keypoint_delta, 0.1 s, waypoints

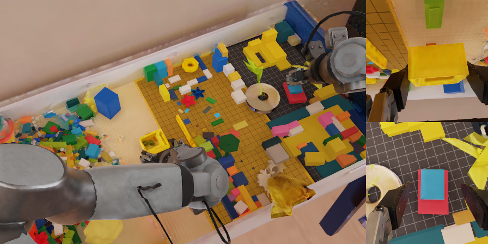R 311 892 726, -9 86 50, 99 0 16, 64. L -65 898 526, -33 67 67, -89 2 -45, 58. Camera 952, 0 83 55, 100 0 0

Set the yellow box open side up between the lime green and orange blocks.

R500500500506500502497499500 L503510500534492524463495486
